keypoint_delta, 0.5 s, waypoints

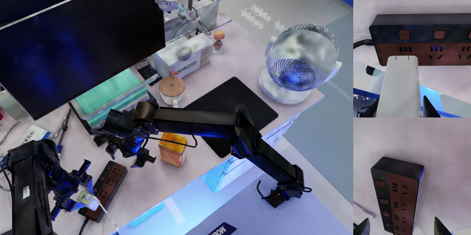R -170 761 301, -36 92 -14, 90 31 -32, 57. L -260 745 179, 27 95 -13, 40 1 92, 31. Camera 858, 0 85 52, 100 0 0

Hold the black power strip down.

R500501500496498501504500498 L500500500487500472512500529
